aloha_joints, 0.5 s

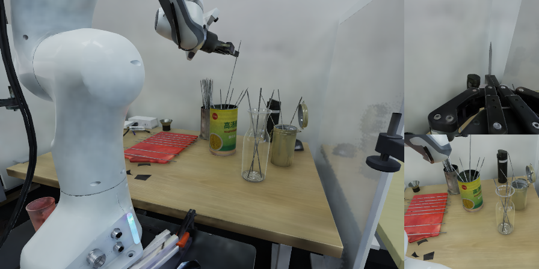R joints -7 0 14 -123 -102 139 -62, 687 -31 438, 78 -56 -27, -58 -82 2, 3. Camera -218 -335 386, 85 43 -31, 45 -89 0
[-0.129, -0.008, 0.241, -2.152, -1.776, 2.421, -1.082, 0.03]

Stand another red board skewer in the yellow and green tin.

[-0.100, 0.073, 0.265, -2.230, -1.938, 2.310, -0.841, 0.00]
